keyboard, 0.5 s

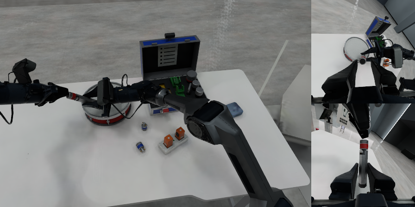R -232 576 507, -96 27 4, -6 -38 92, 22. L -292 506 473, 54 60 59, 83 -51 -23, 36. Camera 723, 1 76 65, 100 -2 0

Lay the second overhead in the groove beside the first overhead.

R> d31 f8 w15 k5 e12 l3 x22 L> a13 r1 s40 k1 q2 j12 z21
